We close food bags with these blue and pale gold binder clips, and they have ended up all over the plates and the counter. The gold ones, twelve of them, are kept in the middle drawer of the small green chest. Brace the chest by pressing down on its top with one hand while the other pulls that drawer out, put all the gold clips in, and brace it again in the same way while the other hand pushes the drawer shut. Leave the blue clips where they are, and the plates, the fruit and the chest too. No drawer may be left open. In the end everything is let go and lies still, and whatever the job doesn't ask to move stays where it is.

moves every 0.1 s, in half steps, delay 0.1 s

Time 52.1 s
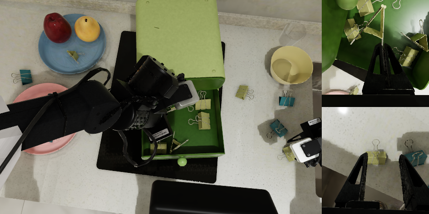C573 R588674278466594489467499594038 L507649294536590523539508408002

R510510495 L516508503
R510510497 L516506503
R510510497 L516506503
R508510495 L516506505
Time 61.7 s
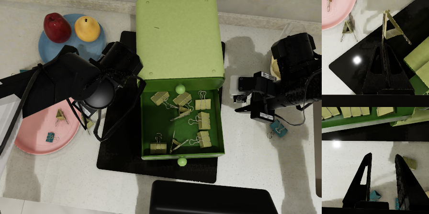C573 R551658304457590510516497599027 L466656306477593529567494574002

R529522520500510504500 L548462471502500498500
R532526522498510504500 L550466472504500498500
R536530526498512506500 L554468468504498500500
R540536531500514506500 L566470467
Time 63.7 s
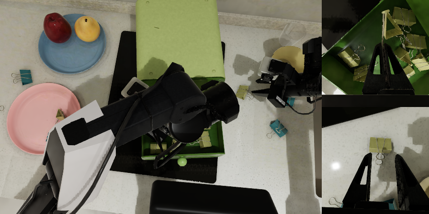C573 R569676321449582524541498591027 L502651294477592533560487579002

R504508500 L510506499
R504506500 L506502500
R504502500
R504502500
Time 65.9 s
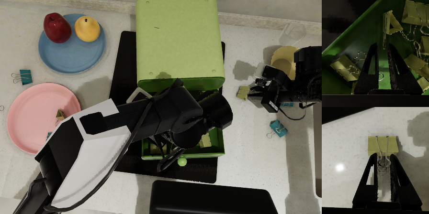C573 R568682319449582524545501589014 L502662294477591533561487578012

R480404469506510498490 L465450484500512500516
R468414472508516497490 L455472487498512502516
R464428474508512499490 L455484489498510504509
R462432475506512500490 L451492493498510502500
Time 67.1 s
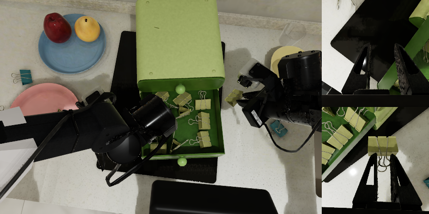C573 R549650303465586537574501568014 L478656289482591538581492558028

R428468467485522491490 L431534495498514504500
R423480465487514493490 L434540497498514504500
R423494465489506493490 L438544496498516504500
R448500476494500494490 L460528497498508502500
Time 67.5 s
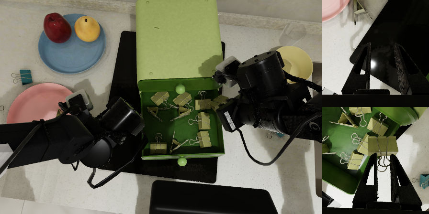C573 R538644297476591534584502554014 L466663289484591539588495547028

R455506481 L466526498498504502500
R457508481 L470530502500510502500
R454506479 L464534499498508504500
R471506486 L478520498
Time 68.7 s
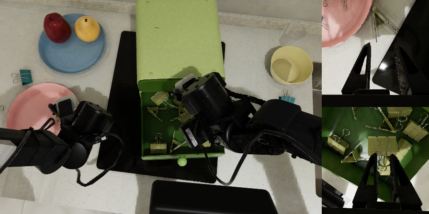C573 R522648290478592532584502554014 L456675290486590541594499535028

R488502497 L494510498
R494500498 L496506498
L498502498
hold
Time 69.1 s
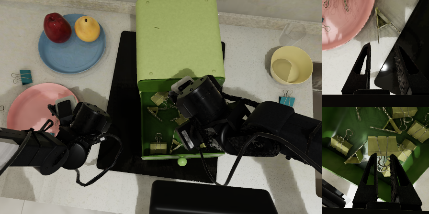C573 R520648289478592532584502554014 L455676290486590541594499534028

hold
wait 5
R502524498 L498518502
R504550494 L496536504
R509568489 L494550502
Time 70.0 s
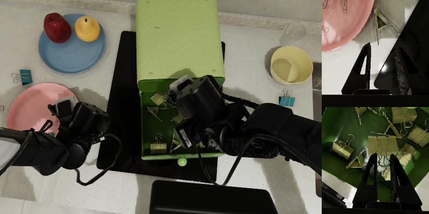C573 R519651289476591534584502554014 L455679291487590542594498534028

R509572491 L492550503
R508558495496500498504 L494542504
R506546496 L494536504
R504526500498500498514 L498522502498500502472
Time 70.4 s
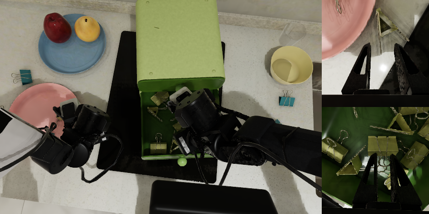C573 R520661289477592533584502554014 L454686292487590541594499534028

R504514500500500498511 L498510498498500502472
R506480498502500500506 L500502500500500500487
R509452491
R511416507508500503500 L504472498510506497500
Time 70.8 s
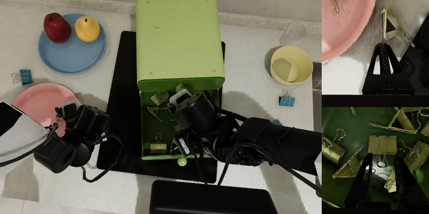C573 R521662288478592532584501554025 L453689291486590540594500534002

R506392526517502511500 L508446495520512493500
R505390548521504513475 L526432498529516488500
R506398560519504511475 L540436499533518486500
R505410574519504509489 L556438496531524486500
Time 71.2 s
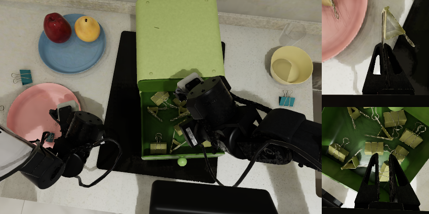C573 R521643293474587541585501552006 L457679292495584554596490525002

R508422582517504509500 L562438494529526486500
R507446572515504507500 L562438498523522486500
R506468562512504505500 L558442496517520489500
R505486542508502503500 L546454499514516493500
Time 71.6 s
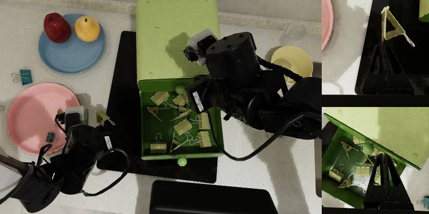C573 R522627308469579553587500550000 L468668291511573567598479506002

R505492544508502503500 L550454500510514493500
R504488552512502505500 L556452502508516495500
R503490548510502505500 L550454502506514496500
R503500548510502505500 L552458502500514500500
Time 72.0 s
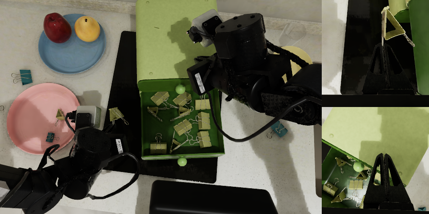C573 R522624316468574559587499549000 L477659290521569569597476494002

R504502556513502507500 L560458500498518504500
R506506550510502505500 L556460502500516502500
R508514556512502505500 L556466500491516509500
R505520566515502507500 L562472500481518519500
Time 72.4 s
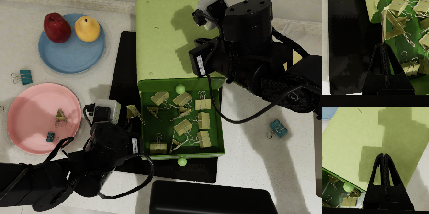C573 R522623326464566566588500548000 L487653290526572565597479484002

R507520544508504503500 L548476505489512511500
R507532536506502502500 L538488503489510511500
R503528540508500503500 L530498496485510517500
R507528542508502503500 L538494499487508515500
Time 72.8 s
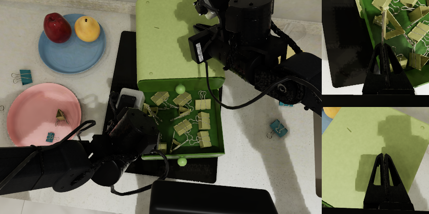C573 R522625335462558572589500547000 L495650290522581555597489477002

R506526526 L526496500493504509500
R503526518504500500500 L520498501492504507500
R501522518506500502500 L514500499491504509500
R505522518 L516498501492504507500
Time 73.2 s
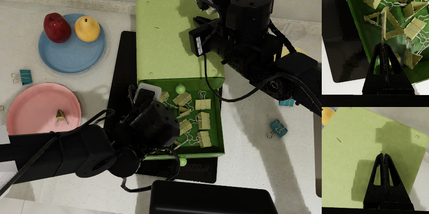C573 R522627341462554575589500545000 L499650290518586548596495474002

R505522514502500500500 L514502499494502506500
R503520514 L514502499494502506500
R503518512502500502500 L512500499494502506500
R503518514 L512500499494502504500
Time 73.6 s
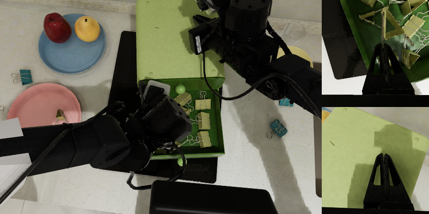C573 R522630344461551577589500545000 L501651290514589544596498472002

R505516512502500500500 L512500499496502504500
R505514508 L508500499
R504508504 L506498500
R504506502
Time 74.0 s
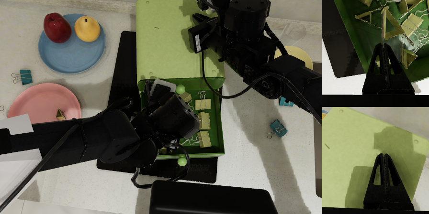C573 R522631345461550578590500544000 L502651289512590541596500471002

R504506500
R504506500
R502504500
hold
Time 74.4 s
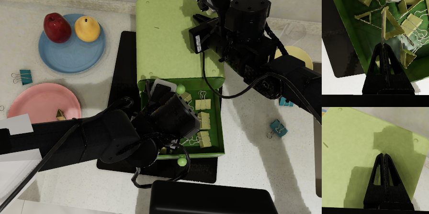C573 R523632345461550578589500545000 L503651289513590541596500471002

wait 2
L500520500496510502500
L500542498490518503500
L496556498488520505500
L492560501490520507500
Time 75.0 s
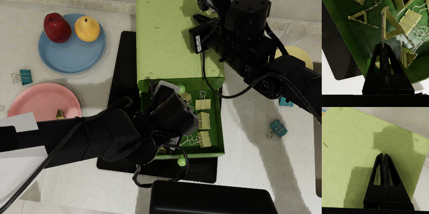C573 R523632345461550578589500545000 L504655289515592537593499463002

L494550500494512502500
L494540500
L496522500498502500514
L498512500498502500511
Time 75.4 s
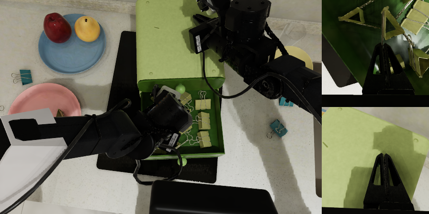C573 R523632345461550578589500545000 L503663289516593532590500456003

L498478498500500500506
L496448494
L480430495502498498500
L466424500504496496500
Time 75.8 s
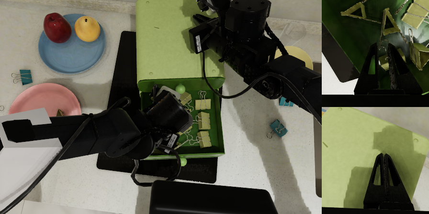C573 R523632345461550578589500545000 L501657288516594531589500455012

L444454504504494498516
L432480507504494498517
L422506505500492500509
L424516505500492500500
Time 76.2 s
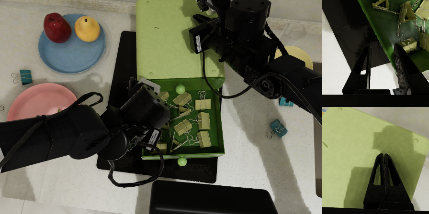C573 R523632345461550578589500545000 L489651289515593534591500459028

L424522507502494500500
L424524507502494500500
L424526507502492500500
L426528507502492500500
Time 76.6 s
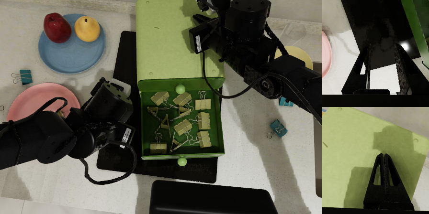C573 R523632345461550578589500545000 L477655290514592535592500461028

L426528505500492500500
L426530505500492498500
L426530507502492498500
L426532507502492500500
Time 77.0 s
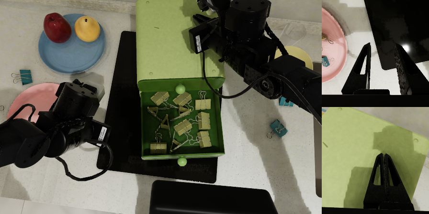C573 R523632345461550578589500545000 L464661291514592537594500465028

L426532505502492500500
L426532505502492500500
L426532505502492500500
L428534505502492500500
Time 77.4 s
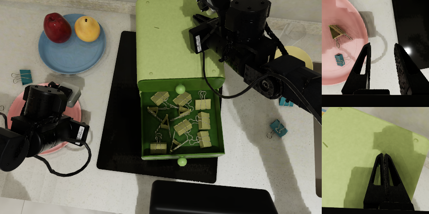C573 R523632345461550578589500545000 L451667293514591539595500468028

L454522501500492502500
L458522499498494502500
L460520503500496500500
L454522501500494500500
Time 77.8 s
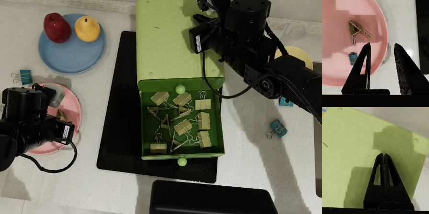C573 R523632345461550578589500545000 L442671294512591540596500471028

L472516500
L476512500
L478510500
L476510500500496500500
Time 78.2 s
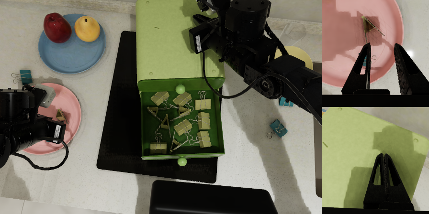C573 R523632345461550577589500545000 L436674295512591541596500472028

L480508499
L484508499
L486508499
L484508499
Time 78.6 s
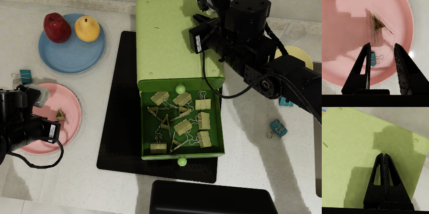C573 R523632345461550578589500545000 L433675295511591541597500474028

L484508499500498498500
L490506499
L496502496
L500500498
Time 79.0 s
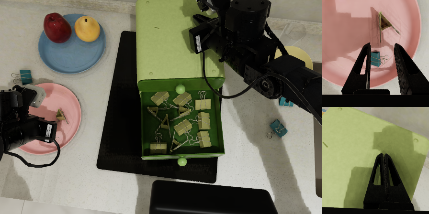C573 R523632345461550577589500545000 L430676296511591541597500475028

L500500498
hold
L500518500
L502536502
L502550500
L502550502
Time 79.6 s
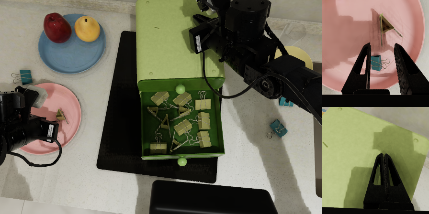C573 R523632345461550577589500545000 L430680296511590542597500475028

L504542504
L504536504
L502522500500500500472
L502512498500500500472
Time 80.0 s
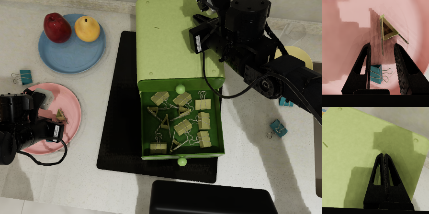C573 R523632345461550577589500545000 L431688298512590541597500474021

L500504498498500500487
hold
L504472498500498502500
L508444493498494502500
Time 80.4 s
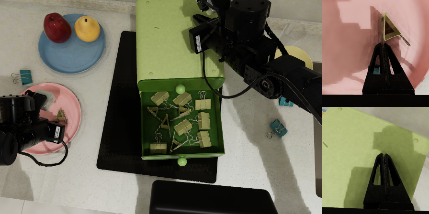C573 R523632345461550577589500545000 L431688297511591540597499475002

L540422495500490502500
L568414497500486502500
L590416492500488500500
L592418494500488500500
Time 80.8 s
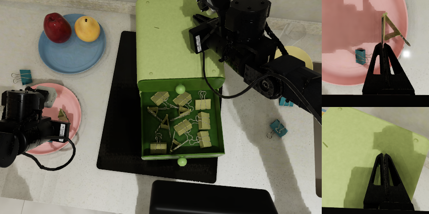C573 R523632345461550577589500545000 L438675294504592538599501486002

L596422491500490500500
L598424493498490500500
L602428491498490500500
L604430491498488500500
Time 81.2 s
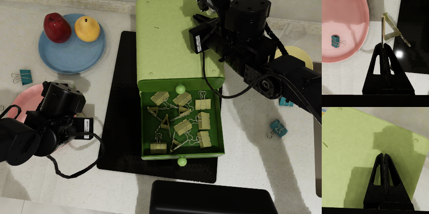C573 R523632345461550577589500545000 L458659292498593536600502502002

L593446487496488502500
L582458490498488502500
L576470491498486504500
L576474491496484504500
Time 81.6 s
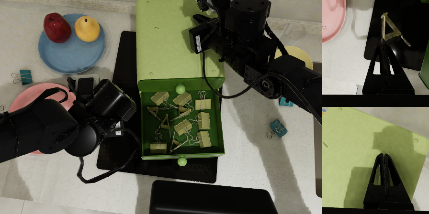C573 R523632345461550577589500545000 L471651289492594534599503513002

L577482489496486504500
L577486489498486504500
L550492493498494502500
L544500495500494502500
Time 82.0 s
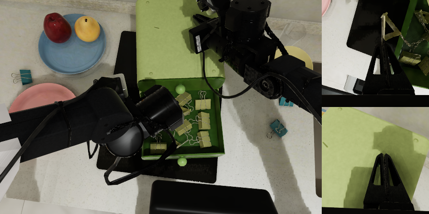C573 R523632345461550577589500545000 L485647287486594531597506525002

L542502495500488502500
L550506493498492502500
L530506494
L522504496500496502500
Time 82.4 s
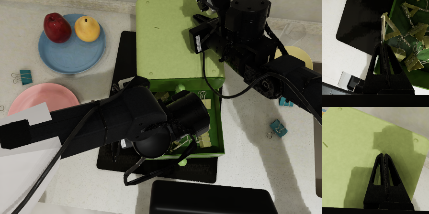C573 R523632345461550577589500545000 L492648286483594529595508531002

L520504499502494502500
L522508496500496502500
L520510497500496502500
L516506497500496502500
